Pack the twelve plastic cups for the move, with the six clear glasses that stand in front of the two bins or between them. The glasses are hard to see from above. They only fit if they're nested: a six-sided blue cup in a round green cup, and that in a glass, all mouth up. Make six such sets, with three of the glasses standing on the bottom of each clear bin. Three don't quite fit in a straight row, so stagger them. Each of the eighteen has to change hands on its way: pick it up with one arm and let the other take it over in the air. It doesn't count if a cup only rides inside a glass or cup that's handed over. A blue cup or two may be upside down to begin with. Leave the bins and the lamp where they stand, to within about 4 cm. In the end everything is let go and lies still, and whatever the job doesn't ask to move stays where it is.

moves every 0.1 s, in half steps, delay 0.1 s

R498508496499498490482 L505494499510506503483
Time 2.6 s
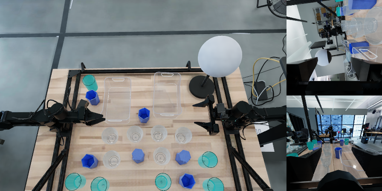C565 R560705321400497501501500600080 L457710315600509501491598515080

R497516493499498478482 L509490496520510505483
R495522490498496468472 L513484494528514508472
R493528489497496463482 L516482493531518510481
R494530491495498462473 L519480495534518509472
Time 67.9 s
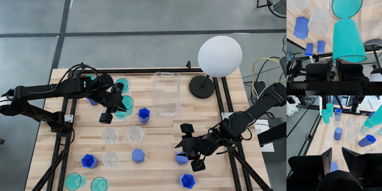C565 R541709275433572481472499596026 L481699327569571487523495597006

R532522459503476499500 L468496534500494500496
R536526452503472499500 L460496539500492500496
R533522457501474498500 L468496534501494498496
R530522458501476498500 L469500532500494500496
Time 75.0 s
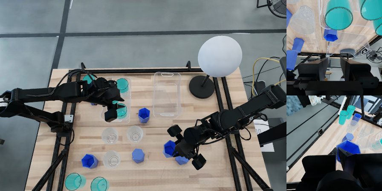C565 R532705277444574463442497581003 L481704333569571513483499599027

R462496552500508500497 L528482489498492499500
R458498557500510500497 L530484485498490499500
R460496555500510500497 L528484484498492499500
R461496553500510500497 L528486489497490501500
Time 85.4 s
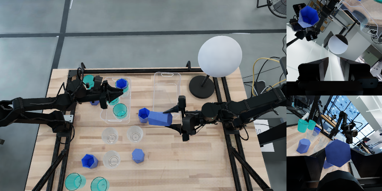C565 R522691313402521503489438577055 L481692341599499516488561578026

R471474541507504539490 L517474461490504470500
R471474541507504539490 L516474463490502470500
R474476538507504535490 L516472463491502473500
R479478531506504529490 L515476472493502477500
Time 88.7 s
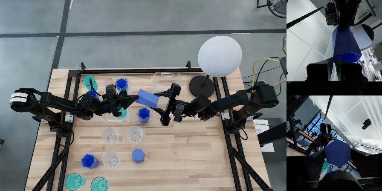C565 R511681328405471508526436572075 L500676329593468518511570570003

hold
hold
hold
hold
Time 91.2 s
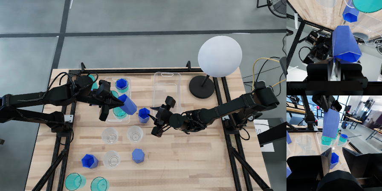C565 R508709325421541547541478588028 L480694328588546497490527596003

R481530500474516482500 L487518502520508533498
R479534499474514482500 L487516502519508530498
R480534497474514484500 L487518502518510532498
R481536500475514483500 L487520502518510532498
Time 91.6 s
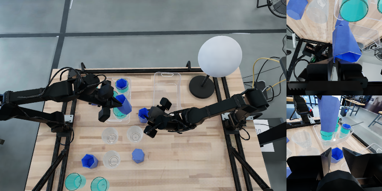C565 R505716325433558546549488587028 L477697328576565499492511599003

R481534500477514484500 L490520501517508529498
R487524499483510490500 L493516500514504520498
R490518501491506495500 L495512501509504512498
R490516501493504496500 L495512501505504510498
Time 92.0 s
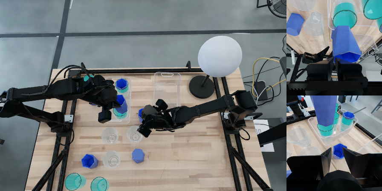C565 R502722325442569543555494583028 L475700329565576503495501600003

R492516502495504497500 L497512501504502509498
R492512502494502499500 L497512501505502508498
R495510501 L497508501506502506498
R495508501497502498500 L497506501504502505498
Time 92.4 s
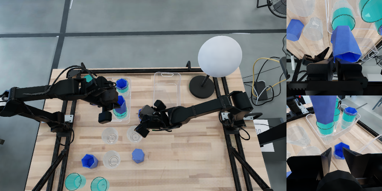C565 R501725325444571542556495583028 L474702329561579503497498600003

R496508502 L499508502503500507498
R496508502497502498500 L499508502503500507498
R496510502 L497506501
R497504501
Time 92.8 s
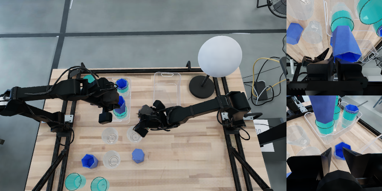C565 R500727325445573541557496582028 L474703329558581505498496600003

R500502500
hold
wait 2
R496510502 L500520500
R492520505 L500538500
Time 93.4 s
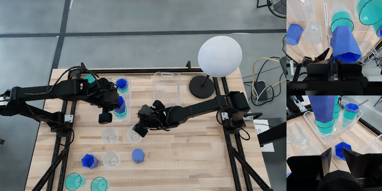C565 R500727325445573541557496582028 L474704329558581505498496600003

R490530508 L502556501
R489532510 L502564501
R490532508 L500572500
R491528506 L500574500
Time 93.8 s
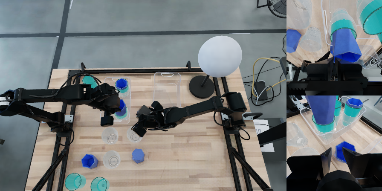C565 R498734327445573541557496582028 L474717329558581505498496600003

R492520505500500500489 L500554500
R496514502498500499489 L501532498
R499506502500500500476 L501512498500502500520
R499502502500500500482 L500504500502500501520
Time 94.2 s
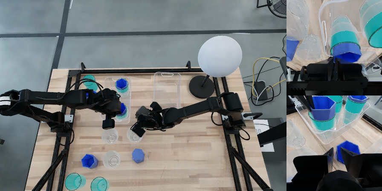C565 R497737327446573541557497582006 L473725329558581505498495600007

R499500502500500500493 L500502500500500500515
hold
hold
hold
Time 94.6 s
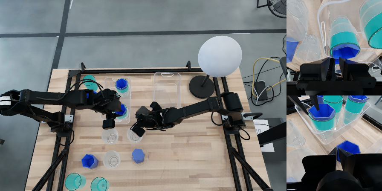C565 R497737328446573541557497582003 L473725329558581505498495600022

hold
R503482499 L497486501
R502464501 L493470500
R500432500 L490452501
R500412500500498500497 L488442504
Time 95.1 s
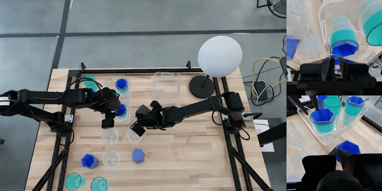C565 R497730328446573541557497582003 L472720329558581505498495600022

R496400500500490500497 L494436513499502497505
R491396499500484500497 L502436520499504495505
R485404502503474499497 L508438526498504492505
R480412502503466499497 L511442528496504491500
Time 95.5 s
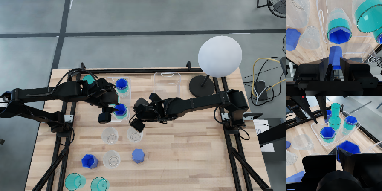C565 R495710328442573535549496587003 L473707333561579503500496600027

R476434502502464501497 L513444529495504492500
R476450502500464500497 L515444530495504492500
R477466503501466498497 L516448528498502492500
R479474499502472501497 L514458523497502493500
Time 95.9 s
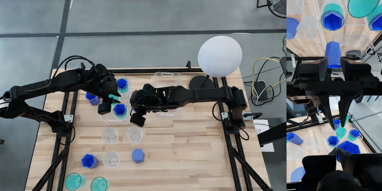C565 R489699328435573519525497597003 L476696339565576499501499600028

R484484500502478501497 L512466519499502495500
R491492499500488500497 L507480511
R494490499500488500497 L506484509499502497500
R493490500500488500497 L508484510
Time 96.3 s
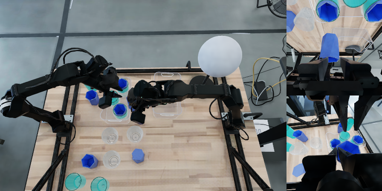C565 R487697328433573513515496599003 L478692341567574498503501600028

R491490499500488500497 L508484510498502496500
R493492500500490500497 L506488509
R496496500501492498497 L506490506
R497496501 L506492506
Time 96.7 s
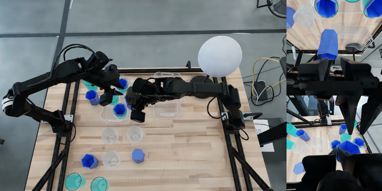C565 R486695328432573507507497600003 L479689343569573496503502600028

R497496501500494500497 L506492506
R496496500500494500497 L505494503498502499500
R496494500500494500497 L504492505
R497496501 L503494502
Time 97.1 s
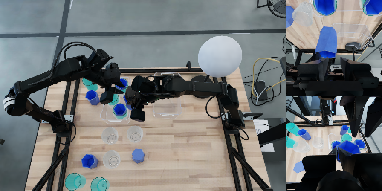C565 R485694328432573505503497600003 L480688344569572495504502600028

hold
hold
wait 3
R500498500502498501497 L511506502499500497500
R498500499502494501497 L522512502
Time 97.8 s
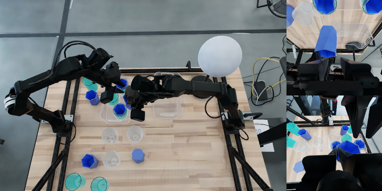C565 R485694328432573504503496600003 L481687344569572495504502600028

L529518502
L529518502
L529524502
L530528497
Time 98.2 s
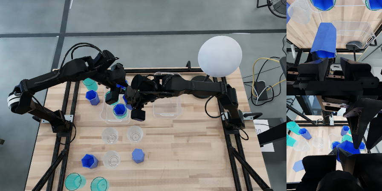C565 R484694329432573503500496600003 L487691345570571495505502600028

L521522496499500497490
L513514498498500499490
L507506500500500500476
L503502499500500500481
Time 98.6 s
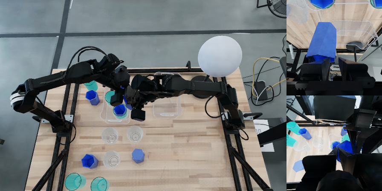C565 R484694329432573503500496600003 L490695344570571495505503600008

L500500500500500500493
hold
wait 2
R504498500500500500524
R505494499500500500524
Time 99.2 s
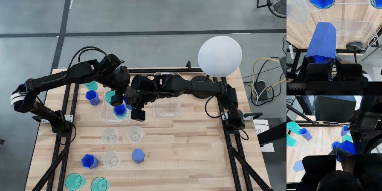C565 R485694328432573503500496600008 L490695344570571495505503600004

R515484498498500499518
R524474498
R534464497 L486502508500494500498
R541462494 L472504516500488500498
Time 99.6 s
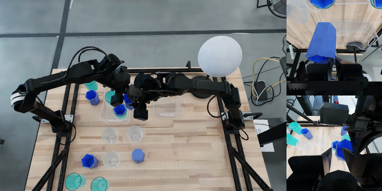C565 R489689328432573503500496600026 L489695345570571495504503600004

R544476489 L453508527500478500498
R545490488 L441510535500474500498
R539500486 L443512533500474500498
R539502486 L443508533500474500498
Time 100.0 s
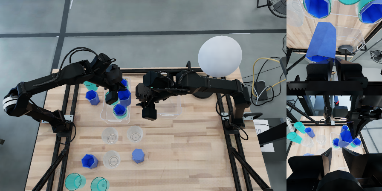C565 R497685326432573502500497600026 L478696351570571507488502599004

R542502486 L438510533500474500498
R537504485 L441510532500476500498
R533504488 L450512528500478500498
R528502489 L458510523500482500498
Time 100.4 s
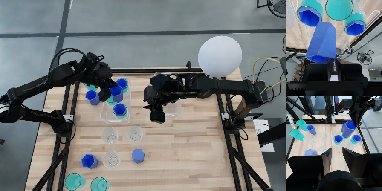C565 R505685323432573502500496600026 L467698357568571519471502596004

R525502490 L464510520500484500498
R515502495 L478506513500490500498
R514502497 L484510507500494500498
R512502496 L486510508501494498498
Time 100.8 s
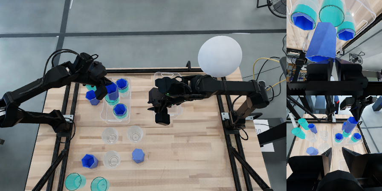C565 R509685321432573502500496600026 L462700359566571524464502593004

R512500496 L486512508500494500498
R509500496 L490510505
R508500498 L492508505500496500498
R507502500 L492506505
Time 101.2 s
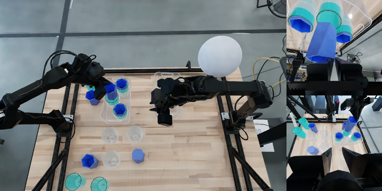C565 R511685321432573502500496600026 L459702361565571526461502592004

R507502500501502498500 L492506505500496500498
R507502497 L493506503
R507500497 L493508503498496499498
R505502499 L493504503
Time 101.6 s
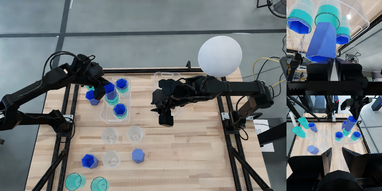C565 R512685320432573503500496600026 L458703361564571528458502591004

hold
hold
hold
hold
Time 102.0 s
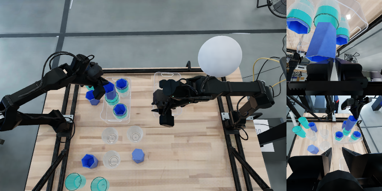C565 R512685320432573503500496600026 L457703362564571528457503590004

hold
L501518498502498501498
L501536498501496503498
L500558500
L501568503
L500574500
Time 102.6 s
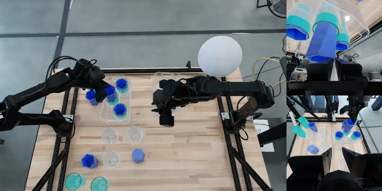C565 R512685320432573503500496600026 L457713361563572529456502590004

L502574501
L500556500
L499534502
L501512503501500498520
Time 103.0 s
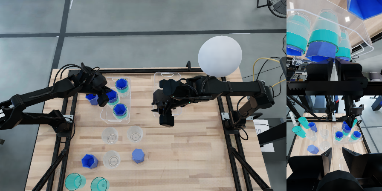C565 R512685320432573503500496600026 L457724361563572529456502590004

L502504501500500500520
L500500500498500499515
hold
hold
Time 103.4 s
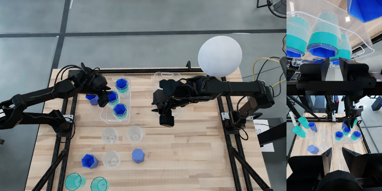C565 R512685320432573503500496600026 L457725362564571529456503590022

hold
hold
L492478498
L485456493
L484458465
